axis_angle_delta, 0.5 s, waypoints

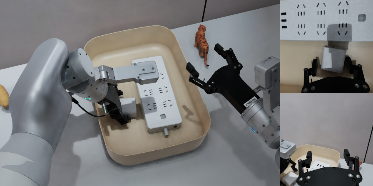R 536 -205 199, 94 32 9, 31 -95 6, 71. L 586 -27 32, 15 -42 -90, -98 3 -17, 63. Camera 118 78 808, 52 -17 -83, -31 -95 0

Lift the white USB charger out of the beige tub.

right gripper: 6.9
left position: -0.1 0.0 -0.2; rotation: 0.42 0.34 0.84 0.1; gripper: 5.9
